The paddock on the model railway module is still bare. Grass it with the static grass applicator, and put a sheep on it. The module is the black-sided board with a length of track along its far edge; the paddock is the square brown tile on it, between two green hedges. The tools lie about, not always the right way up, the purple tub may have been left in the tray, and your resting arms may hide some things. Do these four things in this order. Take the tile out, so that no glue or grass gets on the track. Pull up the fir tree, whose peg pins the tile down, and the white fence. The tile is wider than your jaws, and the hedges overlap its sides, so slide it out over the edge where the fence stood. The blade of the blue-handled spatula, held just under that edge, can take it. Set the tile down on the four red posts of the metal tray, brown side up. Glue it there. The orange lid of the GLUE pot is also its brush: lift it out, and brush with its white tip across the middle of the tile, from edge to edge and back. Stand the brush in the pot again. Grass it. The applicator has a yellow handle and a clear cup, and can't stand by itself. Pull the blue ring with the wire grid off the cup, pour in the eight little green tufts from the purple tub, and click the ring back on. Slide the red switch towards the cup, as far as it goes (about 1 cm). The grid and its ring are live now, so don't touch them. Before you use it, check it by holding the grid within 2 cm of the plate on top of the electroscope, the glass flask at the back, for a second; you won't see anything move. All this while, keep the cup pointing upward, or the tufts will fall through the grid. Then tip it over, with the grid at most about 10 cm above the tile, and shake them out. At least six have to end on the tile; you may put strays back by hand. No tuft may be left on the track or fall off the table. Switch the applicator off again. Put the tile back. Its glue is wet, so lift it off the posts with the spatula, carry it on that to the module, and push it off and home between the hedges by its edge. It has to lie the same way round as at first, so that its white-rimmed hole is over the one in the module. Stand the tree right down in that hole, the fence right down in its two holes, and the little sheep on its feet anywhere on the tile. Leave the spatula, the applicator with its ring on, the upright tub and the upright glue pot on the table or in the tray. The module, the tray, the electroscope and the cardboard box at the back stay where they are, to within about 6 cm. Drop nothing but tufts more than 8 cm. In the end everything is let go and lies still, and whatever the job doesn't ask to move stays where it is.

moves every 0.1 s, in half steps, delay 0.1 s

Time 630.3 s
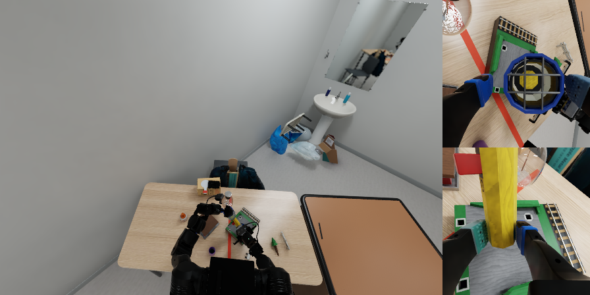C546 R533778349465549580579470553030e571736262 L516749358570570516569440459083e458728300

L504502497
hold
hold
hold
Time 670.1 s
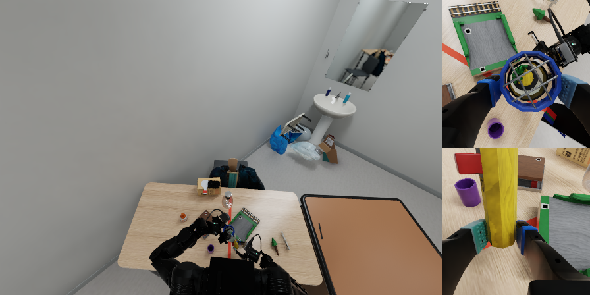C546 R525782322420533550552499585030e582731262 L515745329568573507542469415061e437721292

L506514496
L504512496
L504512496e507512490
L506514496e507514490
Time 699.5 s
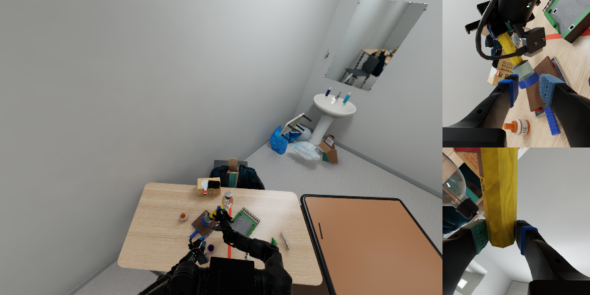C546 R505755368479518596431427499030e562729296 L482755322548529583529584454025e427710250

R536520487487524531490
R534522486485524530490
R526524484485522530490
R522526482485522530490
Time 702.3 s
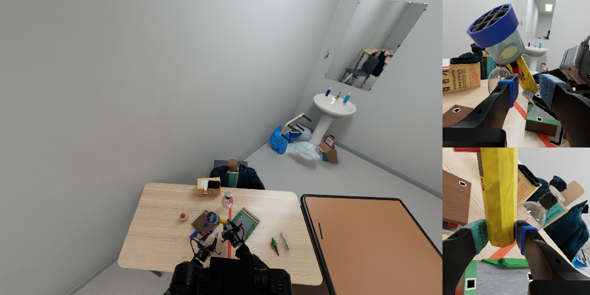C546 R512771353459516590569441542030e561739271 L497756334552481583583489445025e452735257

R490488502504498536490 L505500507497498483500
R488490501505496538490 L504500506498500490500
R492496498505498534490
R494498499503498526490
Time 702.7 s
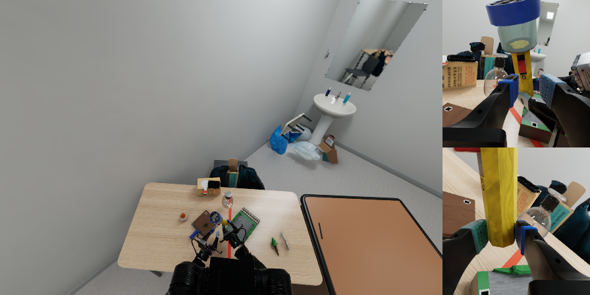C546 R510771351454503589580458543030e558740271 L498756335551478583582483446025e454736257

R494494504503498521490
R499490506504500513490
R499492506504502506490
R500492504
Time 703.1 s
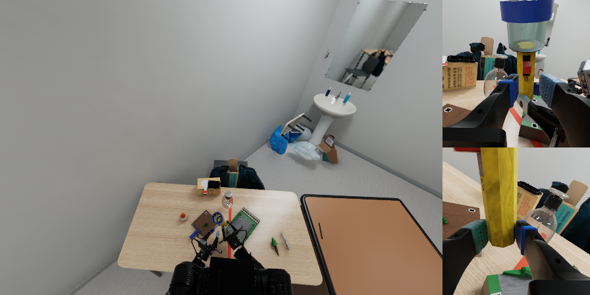C546 R510771351454499589583464543030e556740272 L498756335551478583582483446025e454736258

R499490506
R500490504
R500490504
R500492504
R500494504
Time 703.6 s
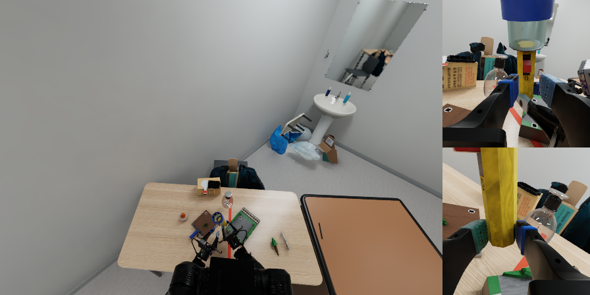C546 R510770352454498589583465543030e555740272 L498756335551478583582483446025e454736258

hold
hold
hold
L508500511
L513500522496502498500
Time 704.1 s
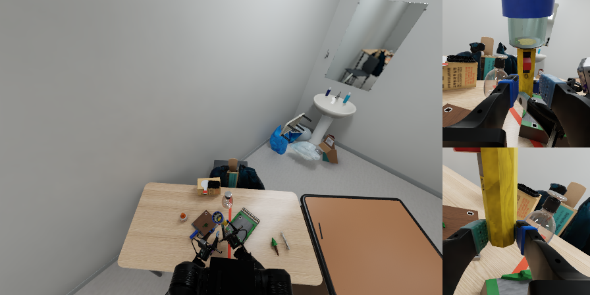C546 R510770352454498589583465542030e555740272 L498756335551478583582483446025e454736258

L512498517
L512494517
L513496518
L513494520
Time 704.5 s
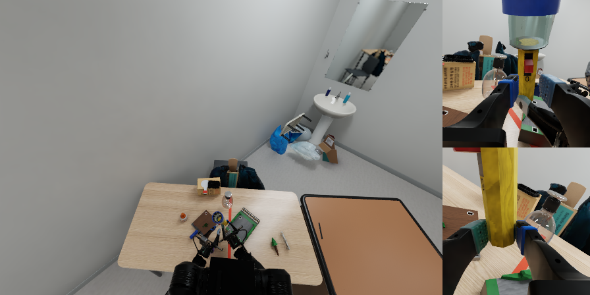C546 R510770352454498589583465542030e555740272 L500756339551479583582482445025e456737260

L512496517499500497500
L510498512
L510498512
L510496512
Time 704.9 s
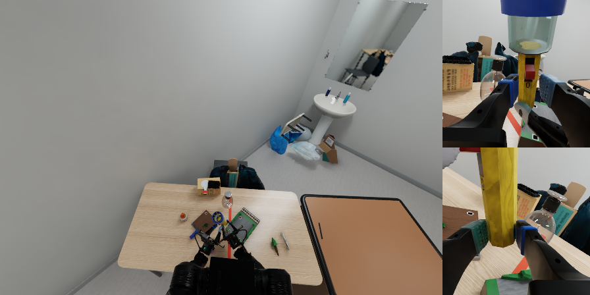C546 R510770352454498589583465542030e555740272 L501755342551479583581481445025e457738262

L509496513
L507496508
L503498504
hold
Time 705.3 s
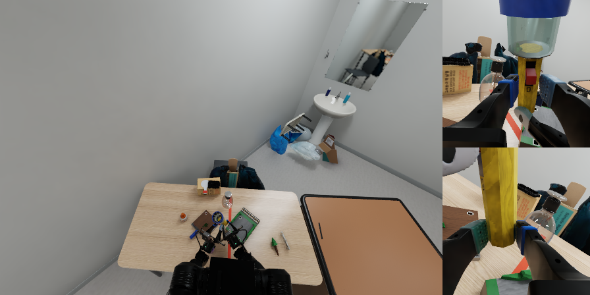C546 R510770352454498589583465542030e555740272 L503755344551478583581481445025e458738263

hold
hold
L502500501500500500475
L502500501500500500475
L502500501500500500487
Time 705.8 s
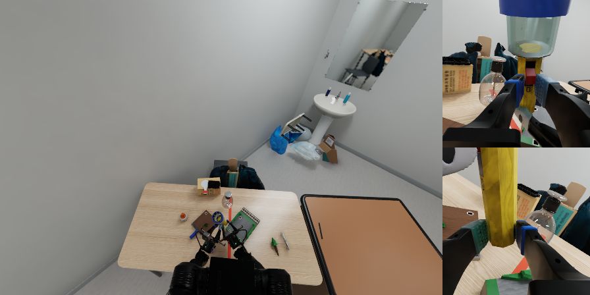C546 R510770352454498589583465542030e555740272 L503755344551478583581480445011e458738263

L500500500500500500490
L500500500500500500490
L500500500500500500490
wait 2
L503502499
L503504499503500499490
L504508500
L506512501
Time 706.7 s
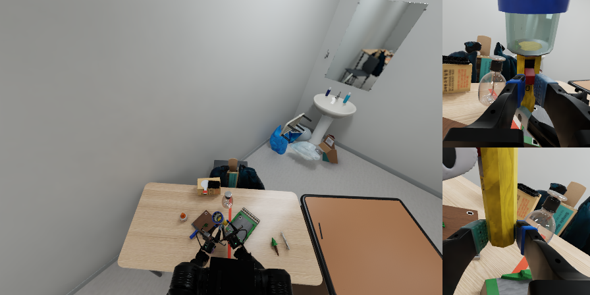C546 R510770352454498589583465542030e555740272 L503756344551478583581480445011e459738264

L504508502
L504508502
L505510503
L504508502
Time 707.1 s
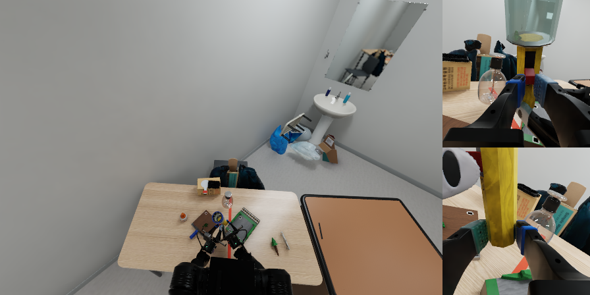C546 R510770352454498589583465542030e555740272 L504758344551477583581480445011e460739265

L504508502
L502508501
R496498498 L502508501
R496498498 L503506499
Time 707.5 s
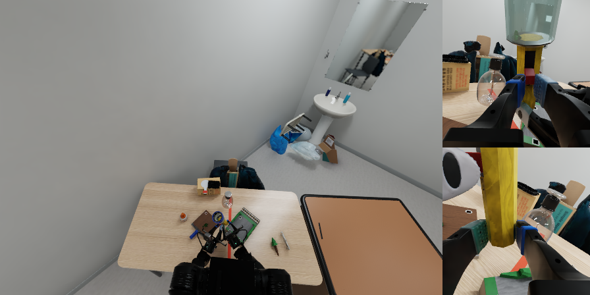C546 R510770352455498589584465542030e555740272 L504758344551476583581480445011e461739266

R496496498 L501506498
R496496498 L501506498
R496496498 L501506498
R498496499 L501506498
R498496499 L501506498
R498496499 L501506498
L500506500497500501534
L500506500497500501534
R502508501 L500498500500500500527
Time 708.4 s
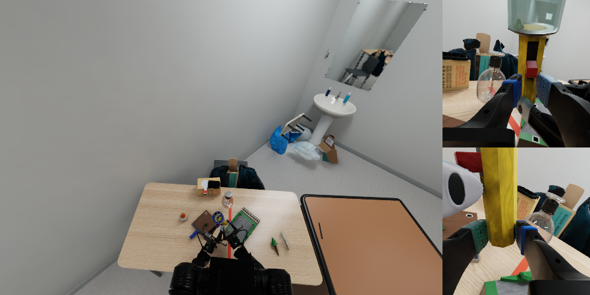C546 R509768352454495589584465542030e555740272 L505759344551478583581480445027e461739266

R506516501494502495490 L500494500503500499508
R506512501496502496490 L500496500
R504506500
R503504499 L500496500
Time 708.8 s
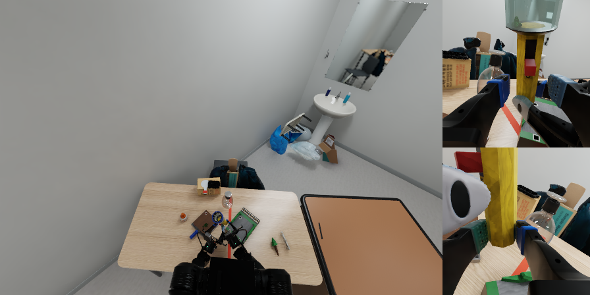C546 R509769352454497589584465542030e555740272 L504760344551478583581480445044e461739266

R503504499
hold
L489502490
L481504479
R512504499494502499490 L471512468498500504500
R524506496487506500490 L464516460496500504500
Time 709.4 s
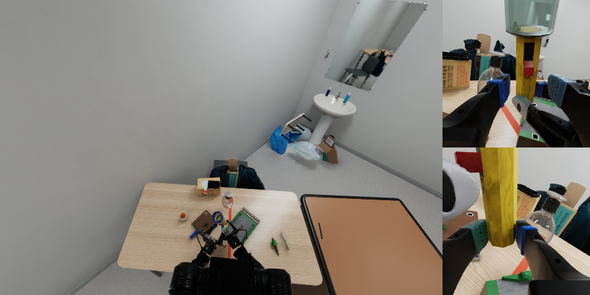C546 R510769352455499589584465542030e556740271 L503760341551477583581480445044e459738264

R538502496479512501490 L456524462490502511500
R549502496474516503490 L452530467486504515500
R555498496472518506490 L445532479480506521500
R560500496470520505490 L443532489476506526500
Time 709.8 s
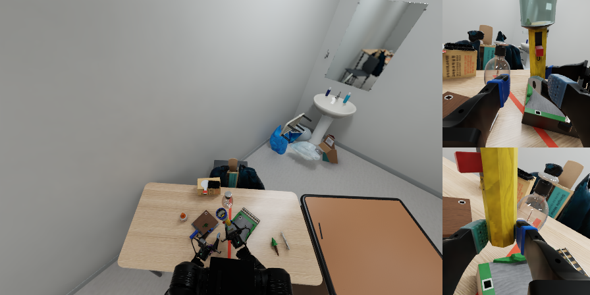C546 R518771352463515592588473539030e561739266 L495765335555489583581483444044e452735260

R560498496469520504490e537490476 L439530496477508529500
R560496496469520504490e537490480 L441530497477510529500
R559494498470518503490 L438532498477508529500
R562496497470520503490 L440530499477508529500
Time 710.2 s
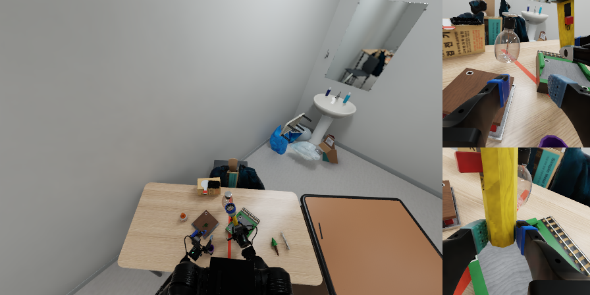C546 R528772351474534590593483533030e567738262 L486770335559511580581488442044e444731258

R561496499470520503490 L441530497476510530500
R561496499470520503490 L441528497476510530500
R564492503471520504490 L439526501479508530500
R564492505473522504490 L439524505479508530500
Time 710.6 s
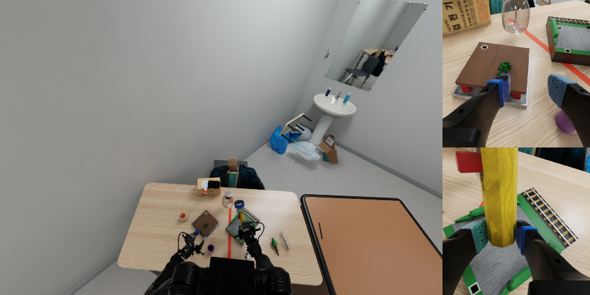C546 R540773350485555582597492523030e571736261 L475776335559535573579493439044e437726259

R564502505471522504490 L440528504477508529500
R564508505470522503490 L439530501477510529500
R568510507472522502490 L443526503479508528500
R566512506472522502490 L444524505479506528500
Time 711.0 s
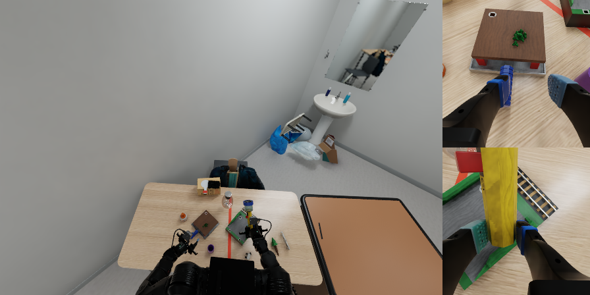C546 R553776348495575566600499509030e574735264 L463784334553560560576498435044e432722262

R566516506470522501490 L457516505486506520500
R565514508470522501490 L466510505490504515500
R565514508471522504490 L480506504494502508500
R565514508471520504490 L491500504e489488513
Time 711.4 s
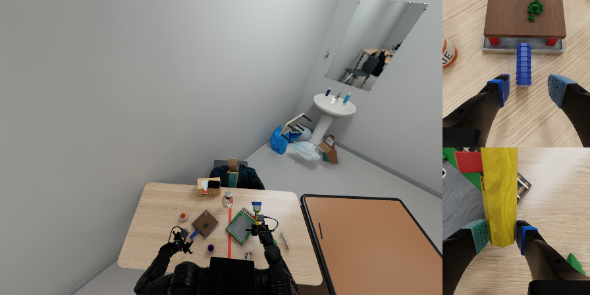C546 R563781347501587549600501497030e575734269 L458786334549569553574500433044e430720265

R566516506470520503490 L495498502e489488513
R564514507470520503490 L494498504
R556516508471520504490 L493496505
R550520507472518502490 L496498504
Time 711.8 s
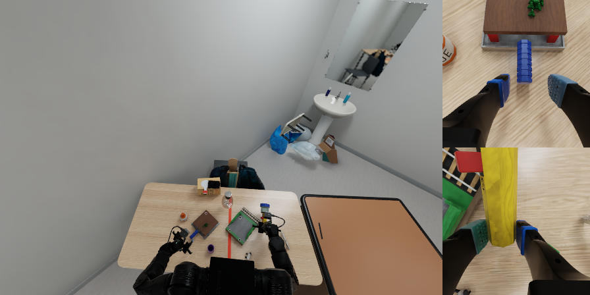C546 R576786346504597524598500481030e576732278 L458787334549570552573499432044e429719266

R530510508484512501490
R520512510491506500490
R515518510493504501490
R520520505493506501490
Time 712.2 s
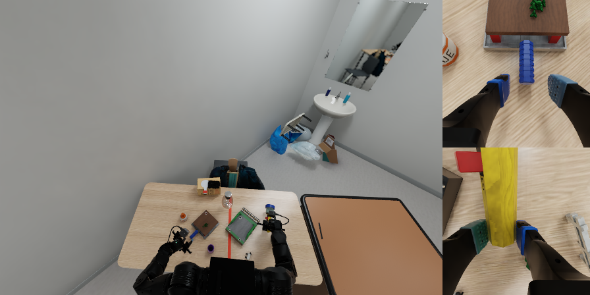C546 R582790346506599514597498475030e576730284 L457787335548570552574500432044e429718267

R513510506496504500490 Le494490508
R505508507 Le492490507
R500510509
R500512504500502500490
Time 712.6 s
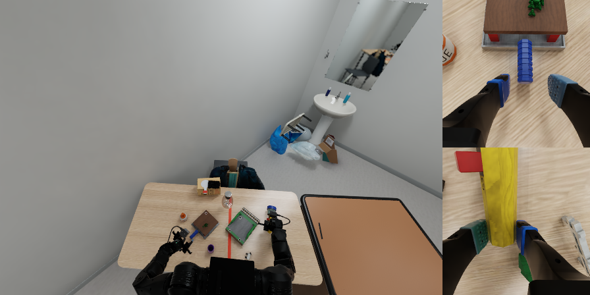C546 R584793346506599512596498473030e575729287 L457787334549570552573499432044e428718268

R500512504
R502510505
R501508507
R501508507
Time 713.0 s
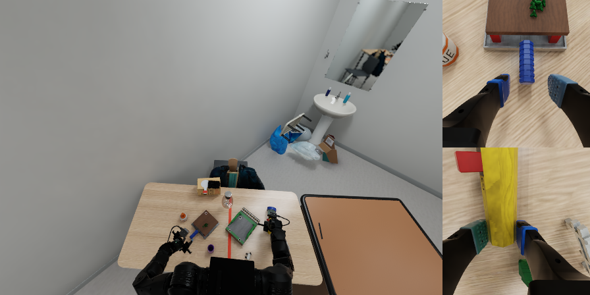C546 R584796346506599511596497472030e574729288 L457787334549570552573500432044e428717268

R500504504
R498500504
hold
hold
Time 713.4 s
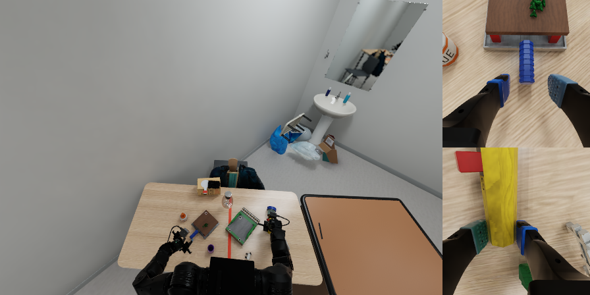C546 R584796347506599511596497472030e574729289 L457787334549570552573500432044e428718268

L510510507
L518520513
L520516510
L519514512
L516516513
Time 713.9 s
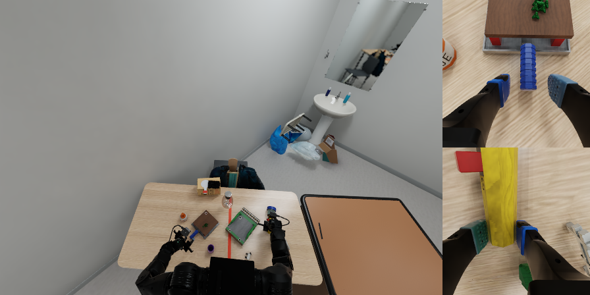C546 R584796347506599511596497472030e574729289 L459789337548570553574500433044e430720269

L518516513
L517514511
L514510507501502498500
L515510505
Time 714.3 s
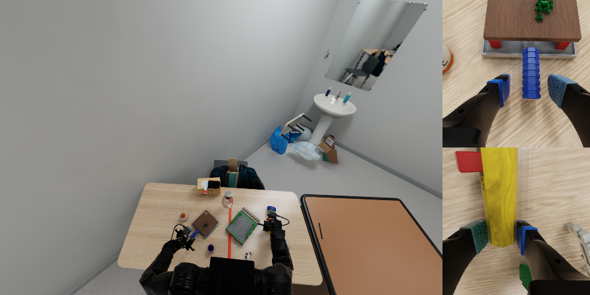C546 R584796347506599511596497472030e574729289 L460792339548570553574501433044e433723271

L514510507
L514512507e508506515
L513510506e504502515
L509504504
